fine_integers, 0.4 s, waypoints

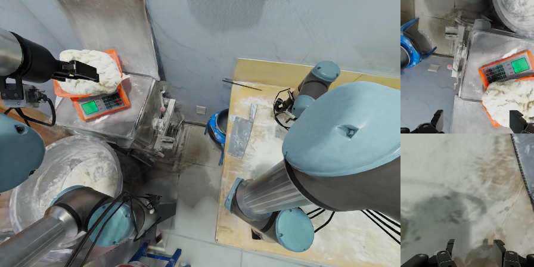R 458 -386 59, 0 0 -100, 59 81 0, 54. L 371 334 428, 48 1 -88, 0 100 2, 88. Camera 72 -2 767, 38 2 -92, 2 -100 -2
45819,-38625,5891,9692,29874,55,5413,37087,33445,42802,114,26425,200,8758

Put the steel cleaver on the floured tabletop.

49493,-25666,5484,4040,31177,37,5420,37088,33447,42804,114,26424,201,8760
